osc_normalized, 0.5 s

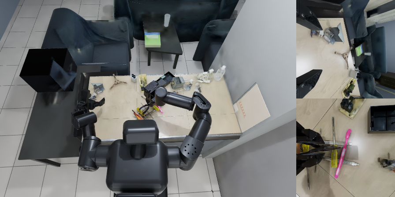R 451 -61 76, 0 0 -100, -71 -70 0, 25. L 484 333 114, 78 -23 -59, -28 -96 0, 103. Camera -140 -28 1260, 47 -1 -88, 2 -100 2

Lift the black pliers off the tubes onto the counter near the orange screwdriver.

[-0.135, 0.414, -0.002, 0.014, 0.016, 0.180, 1.00, 0.000, 0.000, 0.000, 0.000, 0.000, 0.000, -1.00]
